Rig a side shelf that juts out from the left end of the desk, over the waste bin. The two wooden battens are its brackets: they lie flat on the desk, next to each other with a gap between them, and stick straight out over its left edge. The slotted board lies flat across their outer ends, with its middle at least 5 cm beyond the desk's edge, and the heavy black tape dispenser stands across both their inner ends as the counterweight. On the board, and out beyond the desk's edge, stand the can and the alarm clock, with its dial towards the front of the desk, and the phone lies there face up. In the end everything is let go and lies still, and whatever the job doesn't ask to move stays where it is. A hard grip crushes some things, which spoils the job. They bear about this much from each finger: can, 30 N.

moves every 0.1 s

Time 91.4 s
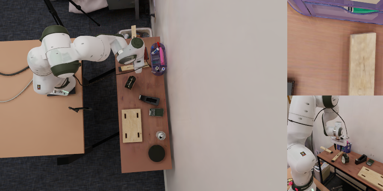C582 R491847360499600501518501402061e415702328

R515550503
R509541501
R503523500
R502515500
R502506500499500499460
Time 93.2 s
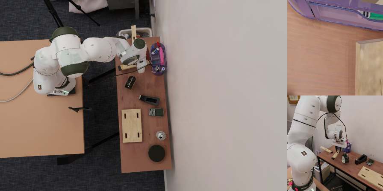C582 R493852363500600500526500403035e421706330

R471485545500473500490
R466491555500462500490
R464499559500457500490
R468502554500456500490
R470505552500456499490
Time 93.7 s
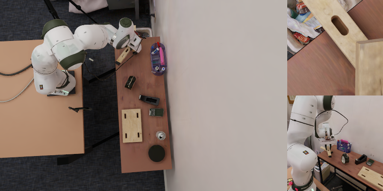C582 R475849392499600500585500447035e417704337

R468507556500455500490
R468510557500460500490
R471512555500467500490
R481516538500479500490
R489517523500489500490
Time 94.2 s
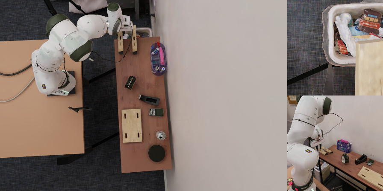C582 R460855418499600500600501504035e420709347

R499510507500496499490
R501503502
hold
hold
hold
